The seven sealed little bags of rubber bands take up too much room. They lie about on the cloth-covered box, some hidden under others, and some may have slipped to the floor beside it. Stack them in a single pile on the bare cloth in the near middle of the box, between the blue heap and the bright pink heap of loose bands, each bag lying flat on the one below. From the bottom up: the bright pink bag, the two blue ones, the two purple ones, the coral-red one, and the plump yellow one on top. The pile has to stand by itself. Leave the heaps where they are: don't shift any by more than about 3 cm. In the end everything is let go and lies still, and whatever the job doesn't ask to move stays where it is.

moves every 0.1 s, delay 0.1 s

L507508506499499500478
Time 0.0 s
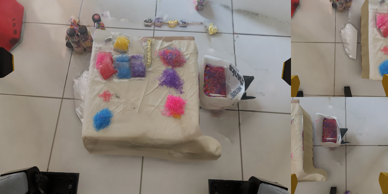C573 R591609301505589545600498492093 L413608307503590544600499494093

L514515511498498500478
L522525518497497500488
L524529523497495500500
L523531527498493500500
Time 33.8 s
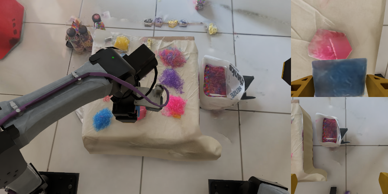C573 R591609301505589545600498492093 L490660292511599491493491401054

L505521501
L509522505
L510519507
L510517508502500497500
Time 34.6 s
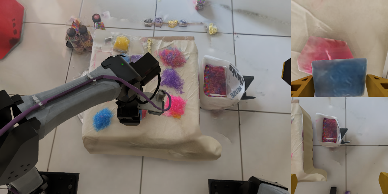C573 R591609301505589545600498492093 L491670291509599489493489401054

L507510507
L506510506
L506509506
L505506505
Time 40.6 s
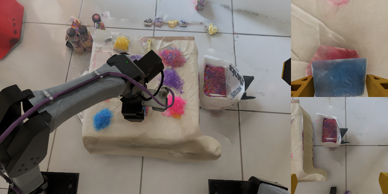C573 R591609301505589545600498492093 L494672295511599490493491401054

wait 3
L500501500
L501502501
L501502501500500500518
L501501501500500500518
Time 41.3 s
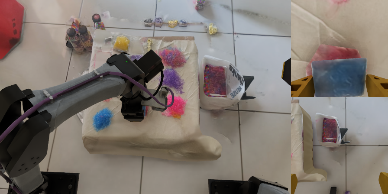C573 R591609301505589545600498492093 L494673295511599490493490401061

L501500501500500500511
hold
hold
hold
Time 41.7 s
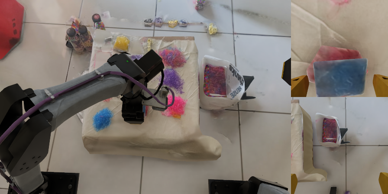C573 R591609301505589545600498492093 L494672295511599490493490401071

L499489499
L500477500
L495471512502494498500
L489470523503488497500
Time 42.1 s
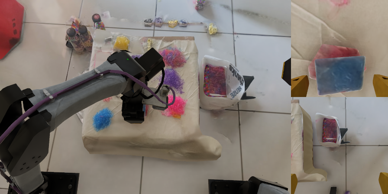C573 R591609301505589545600498492093 L495669296511599490493491401071

L485475525503486497500
L483478530504484497500
L485481533505483496500
L486484533505483496500
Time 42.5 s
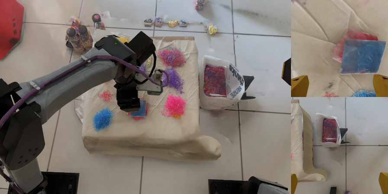C573 R591609301505589545600498492093 L490666305513599493505492400071

L486487537505482496500
L486490540505482496500
L488494539505483496500
L487499540504482497500
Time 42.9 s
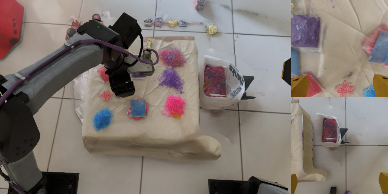C573 R591609301505589545600498492093 L485662317518598499522495402071

L488502540504482497500
L490501541505482496500
L492503538505484496500
L496504534506486496500
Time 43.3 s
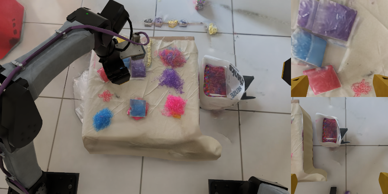C573 R591609301505589545600498492093 L478663328519598503539495408071

L500505529506488496500
L502504526506490496500
L503502524507491497500
L505502522507493497500
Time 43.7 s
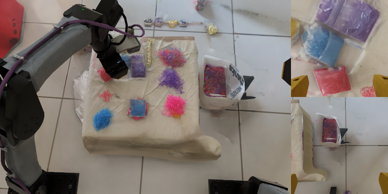C573 R591609301505589545600498492093 L477665332519598504546495411071

L506504519506495497500
L507506518506496497500
L507507517506497498500
L506507516506497498500
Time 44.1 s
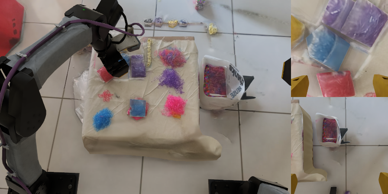C573 R591609301505589545600498492093 L477667334519598505548495413071

L506505515506497498500
L505503514506497498500
L505501513506497498500
L504501512505497498500
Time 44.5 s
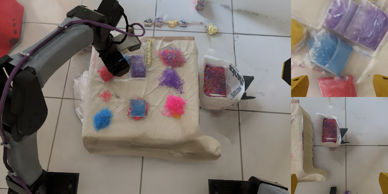C573 R591609301505589545600498492093 L478668335520598506548496413071

L504501511505497498500
L504501510505497498500
L504501510505497498500
L503502510504497498500
L503502509504497499500
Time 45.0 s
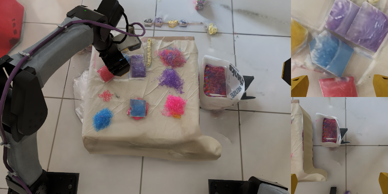C573 R591609301505589545600498492093 L478668336520598507549496413071

L503502509504497499500
L503502509504497499500
L503501509504497499500
L503502509504497499500
L503502508504498499500
L502502508504498499500
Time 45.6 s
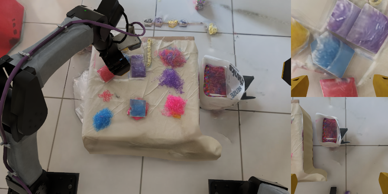C573 R591609301505589545600498492093 L478668336521598508549497413071

L502502507503498499500
L502502506503498499500
L502502506503498499500
L501502506503498499500
L501502505503498500500
L501502505
L501502505
L501502505
L501503505
L501502505
L501502505
L502510506
L502517508503499499500
L503520508503499500500
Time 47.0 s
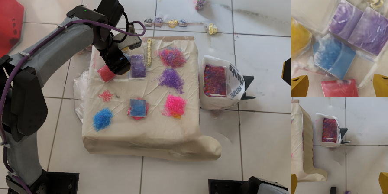C573 R591609301505589545600498492093 L479668338521597510550498413071

L502522506
L502520505
L502517505
L501514505
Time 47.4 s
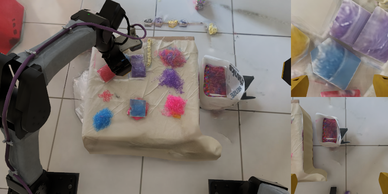C573 R591609301505589545600498492093 L479673338521597509550497413071

L501514505
L501514505
L501514504
L501513504
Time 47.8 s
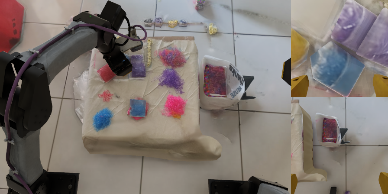C573 R591609301505589545600498492093 L479675339521597510550498413071

L501512503
L501510503
L500509502
L500508502
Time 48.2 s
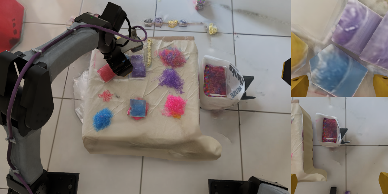C573 R591609301505589545600498492093 L480677340522597510550498413071

L500508501
L500507501
L500507501
L500507501
L500507501
L500508501
L500506501
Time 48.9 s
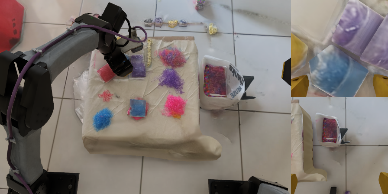C573 R591609301505589545600498492093 L480678339522597510550498413071

L500503502
L500503502
L500503501
L500503501
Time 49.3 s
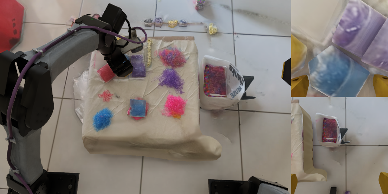C573 R591609301505589545600498492093 L480678340522597511550498413071

L500503501
L500503501500499501495
L500503501500499501495
L500503501500499501494
L500502500500499500494
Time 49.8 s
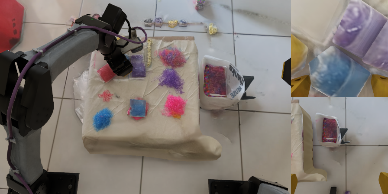C573 R591609301505589545600498492093 L480678340522597511550499414066

L500502500500499500494
L500502500500499500494
L500502500500500500494
L500502499500500500494
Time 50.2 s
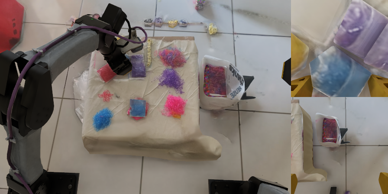C573 R591609301505589545600498492093 L480678340522597511551499414059

L500502499500500500494
L500502499500500500495
L500502499500500500495
L501490501500500500507
L501477502
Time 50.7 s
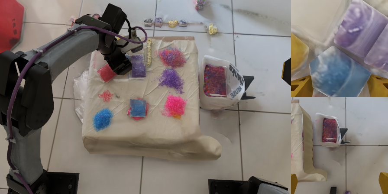C573 R591609301505589545600498492093 L480678340522597511551499414058

L502459491500504500500
L504442481501507500500
L504442467500510500500
L506439458502511499500
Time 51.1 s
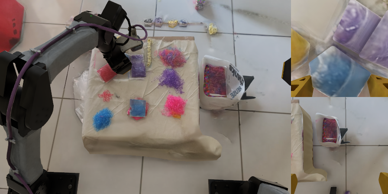C573 R591609301505589545600498492093 L479673337520598509549497413058

L508442453503512498500
L504458461501510499500
L502469461500509500500
L501474458500509500500
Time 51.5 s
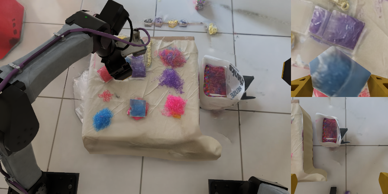C573 R591609301505589545600498492093 L482661328522597510542499409058

L501472449500510500500
L504469461502509498500
L504466463503509497500
L502469461502509498500
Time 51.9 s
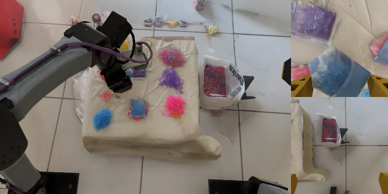C573 R591609301505589545600498492093 L483658316522597507535499406058

L502471452501510499500
L503473461501509498500
L503474460501509498500
L502477459501508499500
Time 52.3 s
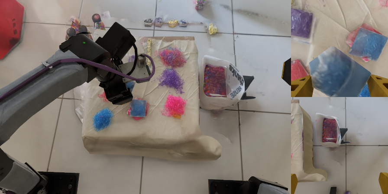C573 R591609301505589545600498492093 L485654305523597506528499404058

L501480454500509499500
L502480462501507499500
L502488473501505499500
L503496481501504499500
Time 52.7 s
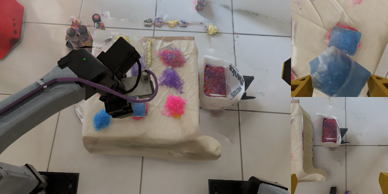C573 R591609301505589545600498492093 L486653295523597504520499402058

L503501484501504499500
L506500487502504498500
L507495494503502496500
L507493499504501496500
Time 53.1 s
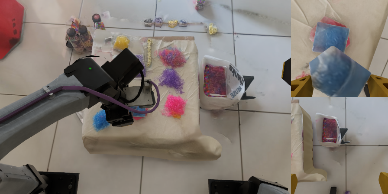C573 R591609301505589545600498492093 L486657290521598500516497401058

L507494502504501496500
L507496502503501496500
L506498502503501497500
L506500502502501497500
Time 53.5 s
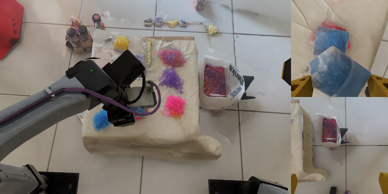C573 R591609301505589545600498492093 L487657290522598501516498401058

L505500501
L505500501
L504498500
L504497499
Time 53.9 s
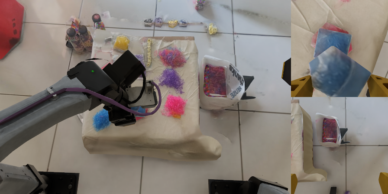C573 R591609301505589545600498492093 L488658291523597502516498401058

L503496499
L503496499
L503497499
L503496499
L503497499
L502497498
L503496498
L502496498
L503496499
L503496499
L503496498
L503496498
L503496498
L502496499
L503496499
L503496499
L503496499
L503496499
L503496499
L502496499
L502496499
L502496499
L501496500
L506506503
L509514506
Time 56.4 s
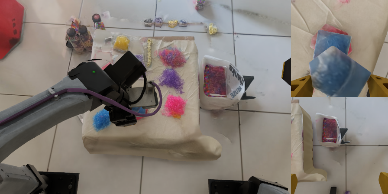C573 R591609301505589545600498492093 L489658291524597502515499401058

L511518507
L510521507
L509517506
L508514506
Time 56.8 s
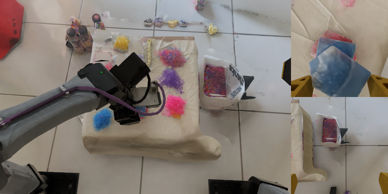C573 R591609301505589545600498492093 L492664293524597502515499401058

L506511504
L505511503
L504511502
L504511502
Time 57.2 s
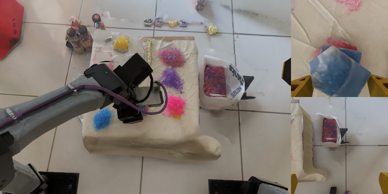C573 R591609301505589545600498492093 L493667295524597503515499401058

L503510501
L502509500
L502508500
L501506500
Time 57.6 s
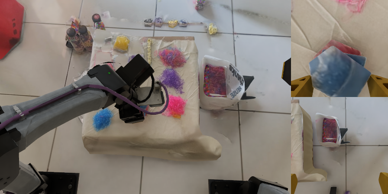C573 R591609301505589545600498492093 L494669295525597503515500401058

L501505499
L500504499
L500503499
L500503498
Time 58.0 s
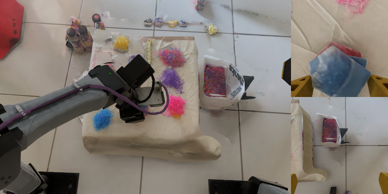C573 R591609301505589545600498492093 L494669295525597503515500401058

L499503498
L499504498
L499504498
L499503499
L500503499
L500503499
L500503499
L500503499
L500503499
L500502499
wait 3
L500500499500500500520
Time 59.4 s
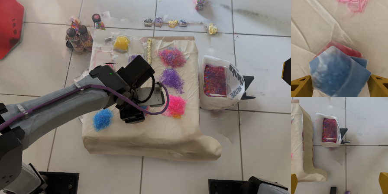C573 R591609301505589545600498492093 L494670295524597503515499401058

L500501499500500500520
L500500499500500500513
hold
hold
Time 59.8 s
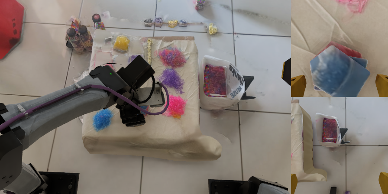C573 R591609301505589545600498492093 L494670295524597503515499401078

hold
L499491499
L499481499
L499474501501494500500
L500466504502488499500
L500464510503482497495
L498462515505477497495
L496464521507474497494
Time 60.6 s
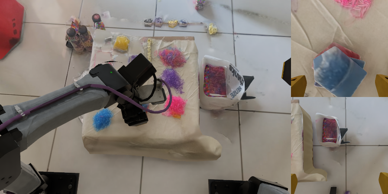C573 R591609301505589545600498492093 L495667296525597504525498403075

L494467526507472497494
L493471529508471497494
L494473532508471497495
L494475534509470497500
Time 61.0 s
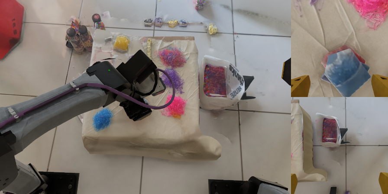C573 R591609301505589545600498492093 L495664300523597512550499413067

L494476537510470496500
L494480538510470496500
L495482539510470496500
L497484542510469496500
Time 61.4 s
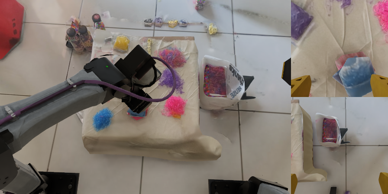C573 R591609301505589545600498492093 L494662306520596521570501429066

L498487542510469496500
L497491541510469497500
L496491540510469497500
L496490541510469497500
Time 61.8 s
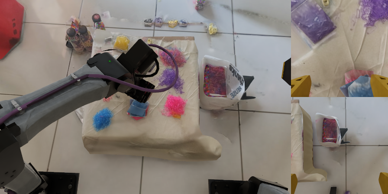C573 R591609301505589545600498492093 L494662314515594529587502450066

L495489542511469497500
L494490542511469497500
L494492541511469497500
L494494538510470497500
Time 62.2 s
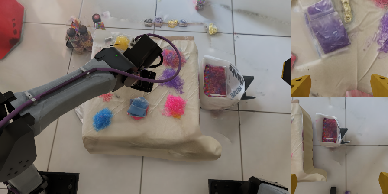C573 R591609301505589545600498492093 L495664321508593536597501475066

L494495534510472498500
L494495530509476499500
L494495525508483500500
L494495520507488500500
